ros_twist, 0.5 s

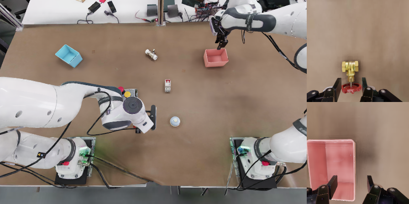R 673 -386 108, -10 -2 -100, 99 4 -10, 55. L 145 138 79, -1 3 -100, -100 2 1, 38. Camera -12 36 938, 32 2 -95, 0 -100 -2

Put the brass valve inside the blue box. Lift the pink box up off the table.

right_twist: {linear: {x: 0.000, y: 0.000, z: -0.001}, angular: {x: 0.00, y: 0.01, z: 0.00}}
right_gripper: {position: 0.054}
left_twist: {linear: {x: 0.001, y: 0.000, z: 0.001}, angular: {x: 0.00, y: 0.00, z: 0.00}}
left_gripper: {position: 0.038}
